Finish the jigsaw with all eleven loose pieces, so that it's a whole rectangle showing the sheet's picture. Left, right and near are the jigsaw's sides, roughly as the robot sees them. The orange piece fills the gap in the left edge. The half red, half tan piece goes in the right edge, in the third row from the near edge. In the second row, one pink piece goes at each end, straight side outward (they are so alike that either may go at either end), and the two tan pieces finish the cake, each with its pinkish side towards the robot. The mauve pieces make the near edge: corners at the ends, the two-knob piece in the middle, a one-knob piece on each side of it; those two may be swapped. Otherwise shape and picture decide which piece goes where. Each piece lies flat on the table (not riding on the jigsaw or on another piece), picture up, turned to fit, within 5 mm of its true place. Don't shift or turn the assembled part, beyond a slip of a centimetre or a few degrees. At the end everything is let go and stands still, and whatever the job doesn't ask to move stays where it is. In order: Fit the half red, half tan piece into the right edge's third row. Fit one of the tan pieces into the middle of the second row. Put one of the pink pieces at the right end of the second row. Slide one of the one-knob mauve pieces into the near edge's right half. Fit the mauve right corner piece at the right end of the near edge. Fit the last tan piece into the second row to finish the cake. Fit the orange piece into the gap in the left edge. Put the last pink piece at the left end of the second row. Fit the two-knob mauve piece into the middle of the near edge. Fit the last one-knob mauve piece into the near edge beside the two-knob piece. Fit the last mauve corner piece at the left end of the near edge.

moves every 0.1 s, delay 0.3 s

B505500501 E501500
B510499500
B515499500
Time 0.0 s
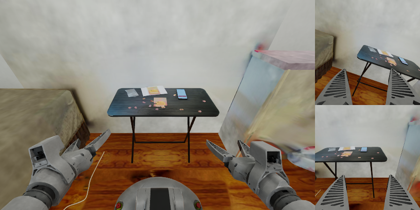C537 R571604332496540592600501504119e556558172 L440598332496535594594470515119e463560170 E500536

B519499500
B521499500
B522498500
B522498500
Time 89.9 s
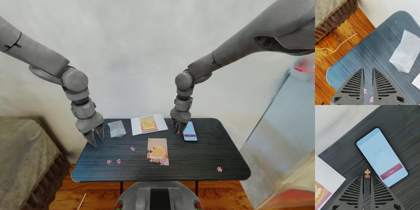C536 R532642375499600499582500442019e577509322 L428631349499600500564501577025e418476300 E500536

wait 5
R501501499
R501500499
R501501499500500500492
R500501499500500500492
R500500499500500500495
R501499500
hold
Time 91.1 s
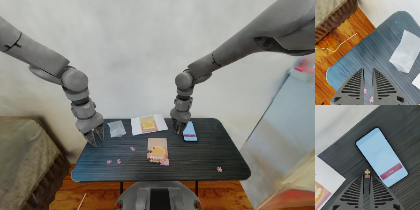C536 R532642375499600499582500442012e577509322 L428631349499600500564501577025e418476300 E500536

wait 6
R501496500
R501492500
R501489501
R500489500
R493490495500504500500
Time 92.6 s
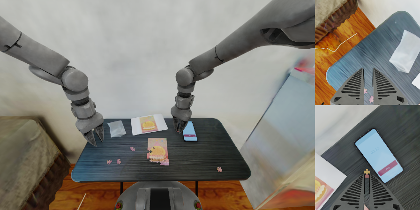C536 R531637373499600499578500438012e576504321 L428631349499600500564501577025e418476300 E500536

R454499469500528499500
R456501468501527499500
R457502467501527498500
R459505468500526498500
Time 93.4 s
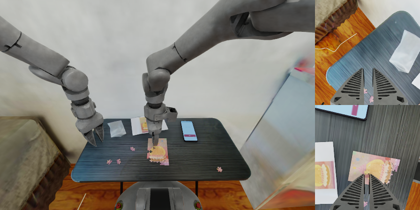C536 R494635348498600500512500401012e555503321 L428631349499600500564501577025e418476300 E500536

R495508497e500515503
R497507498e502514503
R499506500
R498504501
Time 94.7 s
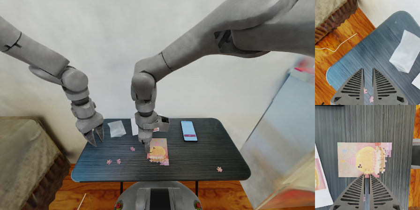C536 R490640344499600500503500400012e551511323 L428631349499600500564501577025e418476300 E500536

hold
hold
hold
hold
hold
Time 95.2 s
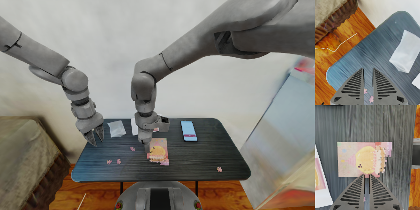C536 R489640344499600500503500400012e551512323 L428631349499600500564501577025e418476300 E500536

hold
R500500501500501500500
hold
hold
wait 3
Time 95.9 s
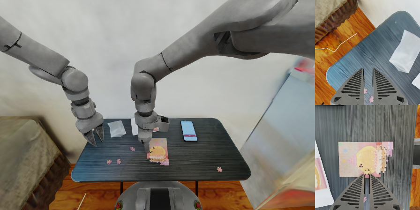C536 R489640344499600500502500400012e551512323 L428631349499600500564501577025e418476300 E500536

hold
hold
hold
hold
R500501499
R499502499
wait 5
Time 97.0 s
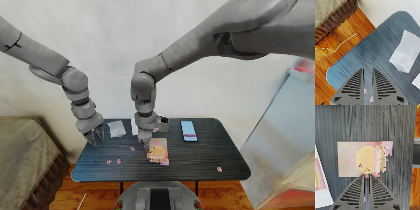C536 R489641344499600500502500400012e551512323 L428631349499600500564501577025e418476300 E500536

hold
hold
hold
R500500500500500500520
R500500500500500500520
R500500500500500500512
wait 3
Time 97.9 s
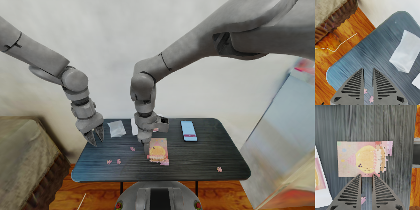C536 R489641344499600500502500400031e550512323 L428631349499600500564501577025e418476300 E500536

R501496500
R501493500
R508489499500506499494
R515486496499512499494
R534488494500525500500
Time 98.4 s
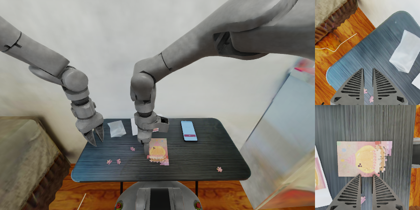C536 R489640344499600500502500400031e552512323 L428631349499600500564501577025e418476300 E500536

R549490491501537500500
R562492489501545499500
R566494490501549499500e572487489
R568495490501553500500e579488480
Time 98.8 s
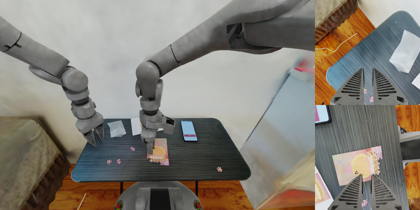C536 R499635339499600499470499405025e563509322 L428631349499600500564501577025e418476300 E500536

R567497489501553501500
R564498490502552501500
R563499489502552500500
R562500488502552500500
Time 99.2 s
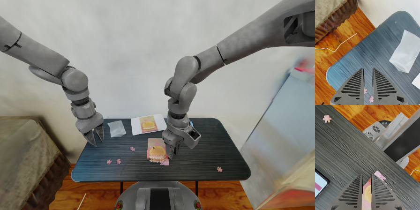C536 R526635333500600499415500448025e590505316 L428631349499600500564501577025e418476300 E500536

R561501488502552501500e566520437
R561501488502552501500e561531427
R561503485501553502500
R542503492501539502500
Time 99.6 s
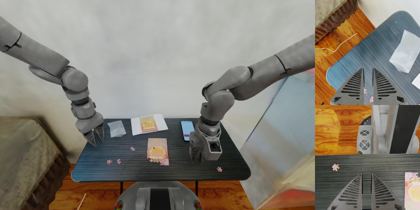C536 R552636328502600501402502517025e615507297 L428631349499600500564501577025e418476300 E500536

R523502499502525502500
R511504500501512501500
R503504502501504500500
R501505503
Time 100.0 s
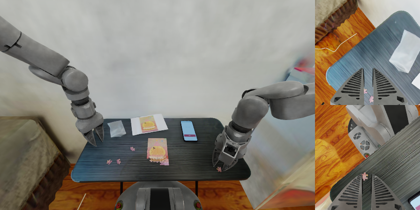C536 R571638323501600500426501567025e630516276 L428631349499600500564501577025e418476300 E500536

R501505503
R501504503
R501503504
R501502504
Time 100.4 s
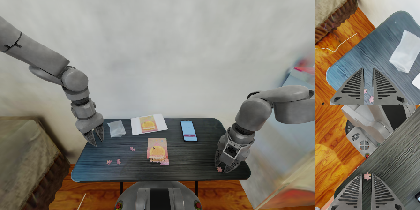C536 R572639323500600499428501569025e631518273 L428631349499600500564501577025e418476300 E500536

R501501504
R501500504
R501500504
R501500503
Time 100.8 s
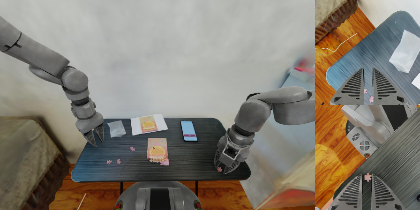C536 R572640323500600499428501569025e631518274 L428631349499600500564501577025e418476300 E500536

hold
hold
hold
hold
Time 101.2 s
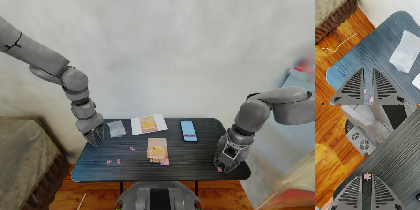C536 R572640323501600500428500569025e631518274 L428631349499600500564501577025e418476300 E500536

R500501501
R500502501
R501503500
R500503501500499500500
R500503501
R500502500
R499502499
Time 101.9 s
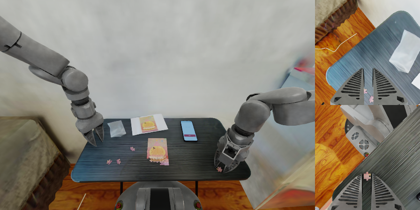C536 R572641324501600500428500569025e631518274 L428631349499600500564501577025e418476300 E500536

R499502499
hold
hold
hold
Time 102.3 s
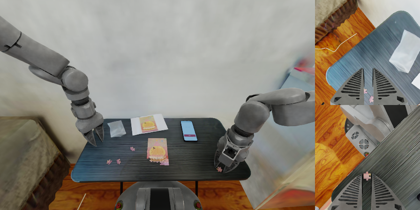C536 R572642324501600501428500569024e631518274 L428631349499600500564501577025e418476300 E500536

Re501505498
Re501505498
R499501499
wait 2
R500501498
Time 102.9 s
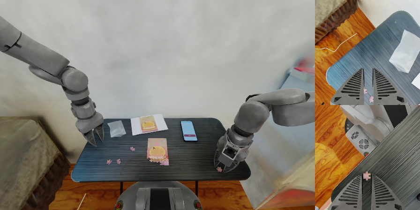C536 R572642324501600501428500569025e631519274 L428631349499600500564501577025e418476300 E500536

R500501498
hold
R499500499
R499500499500499500491
R500500499500499500491
hold
R499501497
R499501498
hold
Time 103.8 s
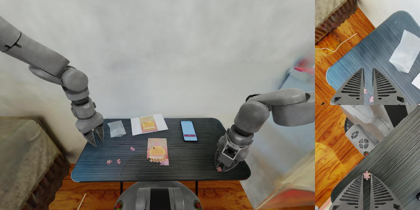C536 R572642325501600501427500569017e631519274 L428631349499600500564501577025e418476300 E500536

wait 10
R500497500
R500493500
R496493500500494500500
R491495501500487500500
R479496504500470500500
R469497506500457500500
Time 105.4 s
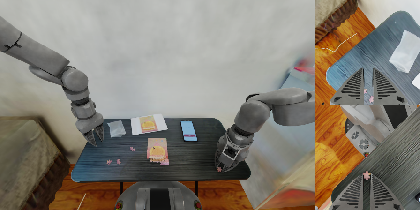C536 R571640324500600501425500566017e630518276 L428631349499600500564501577025e418476300 E500536

R466499502499451499500
R466500501499450499500e473492546
R466500502499450499500e470497544
R467502499499451499500
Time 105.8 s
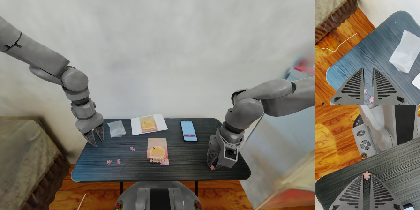C536 R560638326499600502402499519017e624513287 L428631349499600500564501577025e418476300 E500536

R466502500499451499500
R466501501499451498500
R466501501499451498500
R466501501499452499500e463514528
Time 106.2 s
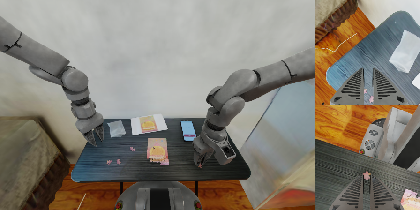C536 R545638327498600501413499450017e611510304 L428631349499600500564501577025e418476300 E500536

R468501500499455499500e468517522
R471503497499458499500
R471501498499460499500
R472500498499462499500
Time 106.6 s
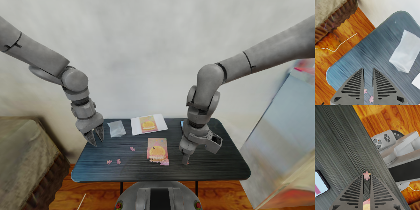C536 R531637329499600501466501406017e596511315 L428631349499600500564501577025e418476300 E500536

R471500499499462500500
R467499500499461501500
R466498501499458500500
R464497502500455500500
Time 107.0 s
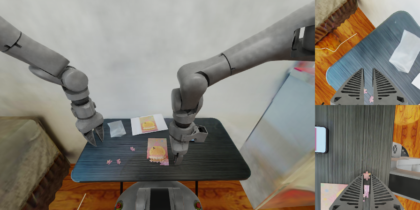C536 R520638329499600500521500402017e584512320 L428631349499600500564501577025e418476300 E500536

R462498504500453501500
R461498504500451501500
R461498504500451500500
R463498503500451500500
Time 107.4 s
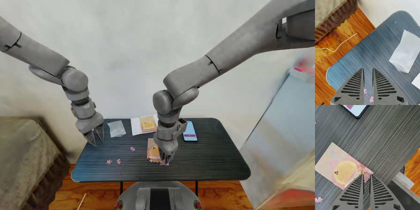C536 R507638330499600499575500434016e573506322 L428631349499600500564501577025e418476300 E500536

R473500502499464500500
R484501500499478499500
R493503499499490500500e479488496
R497504499e482484495
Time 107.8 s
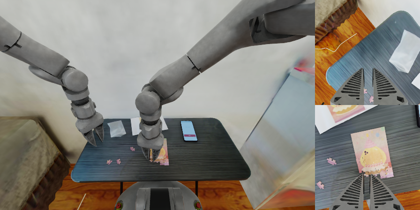C536 R493638332500600499600500492016e563503322 L428631349499600500564501577025e418476300 E500536

R497501502
R497501501
R498501500
R498502500e493495498
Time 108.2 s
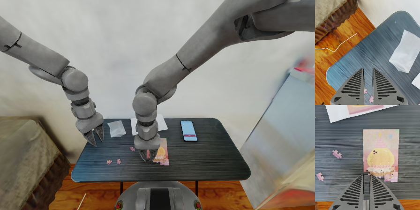C536 R492640332500600499600500501016e557501321 L428631349499600500564501577025e418476300 E500536

R498502500e493494498
R497499501
R498499501
R498499500
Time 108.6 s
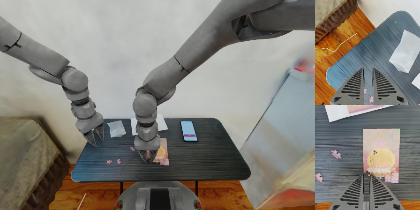C536 R492641332500600499600500501016e555501321 L428631349499600500564501577025e418476300 E500536

R498499500
R498499500
hold
hold
hold
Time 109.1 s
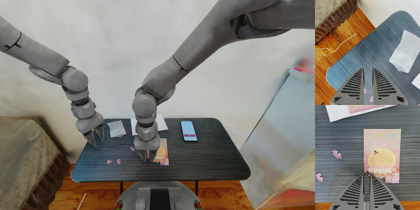C536 R492641332500600499600500501016e555500321 L428631349499600500564501577025e418476300 E500536

R500496500
R500493500
R500491494
R500491488
R499484475
R498477465
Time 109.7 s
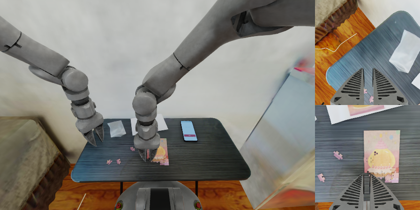C536 R492639332500600498600500501016e555497320 L428631349499600500564501577025e418476300 E500536

R499480472
R500487484
R498493493
R498497498
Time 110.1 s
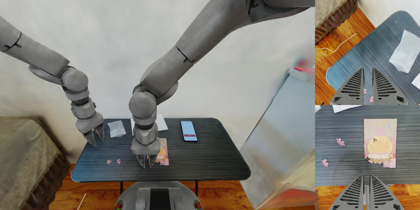C536 R492632320500600498600500501016e555491318 L428631349499600500564501577025e418476300 E500536

R498499500
R498499500
R498499500
R498499500
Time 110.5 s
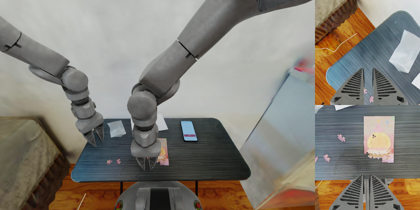C536 R492631319500600498600500501016e555489317 L428631349499600500564501577025e418476300 E500536

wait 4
R504502503501506500508
R508504506502512500507
R520509515502527500500
R530513522501539500500
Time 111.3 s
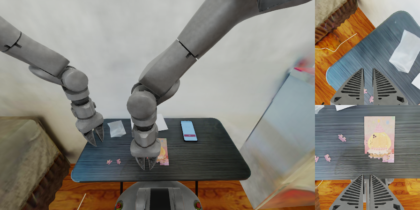C536 R492631319500600499600500498019e556489317 L428631349499600500564501577025e418476300 E500536

R534516525501543500500
R533516523501543500500
R527513517501531500500
R519510511501519500500
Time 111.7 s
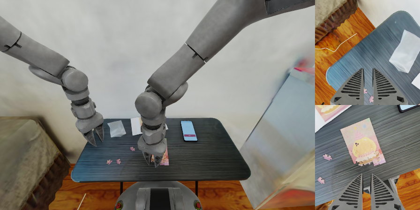C536 R500634326499600501588502452022e561491318 L428631349499600500564501577025e418476300 E500536

R509508503500509500500
R505507500500503499500
R503506499
R503506499
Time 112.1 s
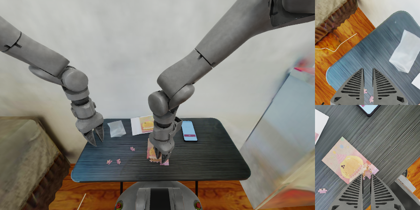C536 R507638331499600503568503427022e566495320 L428631349499600500564501577025e418476300 E500536

R502505499
R503504500
R503503500
R503503500
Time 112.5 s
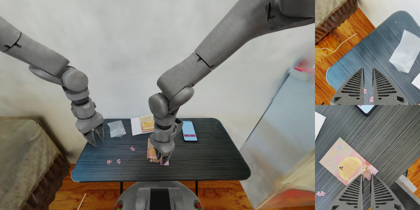C536 R507639330499600503568503427022e566496320 L428631349499600500564501577025e418476300 E500536

R502503500
R503503500
R502501500
hold
hold
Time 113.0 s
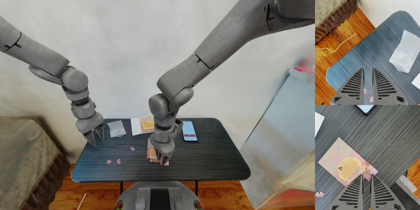C536 R508640331499600503568503427022e566497320 L428631349499600500564501577025e418476300 E500536

hold
R500501500
R500502500
R500502500
R500502500
R500502500
R500502500
hold
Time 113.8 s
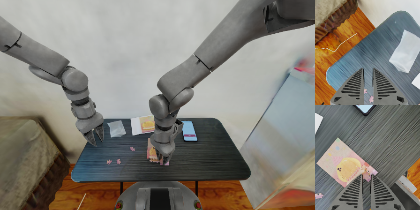C536 R508640331500600503568503426022e565497320 L428631349499600500564501577025e418476300 E500536

R500501501
R499501501
R499501501
hold
R499501501
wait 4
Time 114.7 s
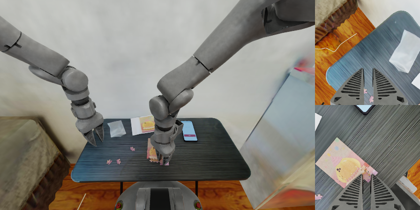C536 R508641331499600503568503426022e565498321 L428631349499600500564501577025e418476300 E500536

R500501500
hold
hold
hold
hold
hold
R500501500499500500494
R500501500499500500494
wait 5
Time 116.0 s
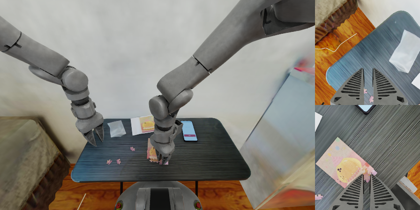C536 R508641331499600503568503426017e566498321 L428631349499600500564501577025e418476300 E500536

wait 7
R501496499498500500500
R501492498496500500500
R497491499497495500500
R493491503499490500500
R483493502500475500500
R475495503500462500500
R470496501499456500500
